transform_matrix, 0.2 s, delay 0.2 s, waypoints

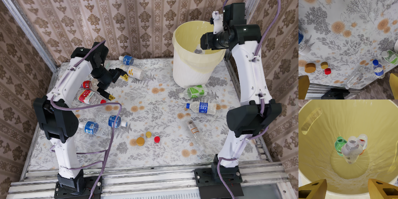R 477 -304 357, 72 4 -69, 5 -100 -1, 46. L 385 111 198, 2 -45 -90, 73 -61 32, 92. Camera -117 -11 860, 54 -2 -84, -7 -100 -2
right matrix: 0.690 0.051 0.722 0.477 0.030 -0.999 0.042 -0.304 0.723 -0.007 -0.691 0.357; gripper: 0.046
left matrix: 0.686 0.728 0.022 0.385 0.658 -0.607 -0.445 0.111 -0.311 0.320 -0.895 0.198; gripper: 0.092

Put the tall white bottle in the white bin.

right matrix: 0.599 0.129 0.790 0.442 0.073 -0.992 0.106 -0.296 0.797 -0.006 -0.604 0.401; gripper: 0.047
left matrix: 0.688 0.725 0.020 0.386 0.656 -0.610 -0.445 0.111 -0.310 0.319 -0.895 0.198; gripper: 0.093
